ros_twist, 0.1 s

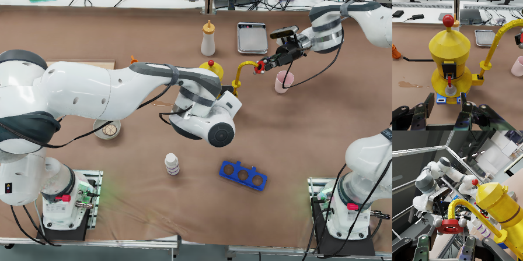R 407 -200 273, -63 76 14, 47 52 -71, 46. L 280 -18 226, 71 5 -70, 7 -100 -1, 46. Camera -285 17 1158, 44 2 -90, 3 -100 -1

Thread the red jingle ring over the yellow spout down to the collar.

right_twist: {linear: {x: 0.001, y: 0.001, z: 0.004}, angular: {x: 0.00, y: 0.00, z: 0.00}}
right_gripper: {position: 0.034}
left_twist: {linear: {x: 0.000, y: 0.000, z: 0.000}, angular: {x: 0.00, y: 0.00, z: 0.00}}
left_gripper: {position: 0.046}
